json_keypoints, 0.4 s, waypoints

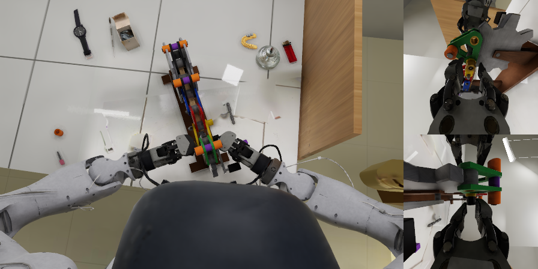R 356 -21 161, 44 90 -2, 2 1 100, 18. L 328 60 158, 42 -91 0, -14 -7 -99, 30. Camera 177 14 1030, 21 2 -98, 11 -99 0
{"right": {"points": [302.5, -128.4, 163.4, 355.1, -21.0, 142.0, 356.0, -20.6, 180.1]}, "left": {"points": [277.2, 168.9, 158.3, 324.2, 58.4, 133.8, 331.4, 61.8, 182.8]}}

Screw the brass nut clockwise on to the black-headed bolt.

{"right": {"points": [302.4, -128.4, 163.3, 355.5, -21.0, 150.9, 355.9, -20.8, 170.9]}, "left": {"points": [276.8, 169.4, 159.8, 309.1, 52.2, 144.3, 344.4, 68.5, 176.3]}}
